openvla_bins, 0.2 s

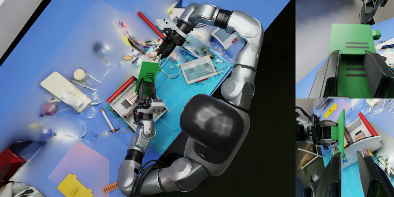R 46 -148 1045, -61 73 30, -35 -60 72, 18. L -2 -60 1057, 4 -100 4, 88 6 47, 28. Camera 1206, 0 -18 -98

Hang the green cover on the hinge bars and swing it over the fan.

129 130 130 122 126 130 53 128 128 128 128 128 128 0
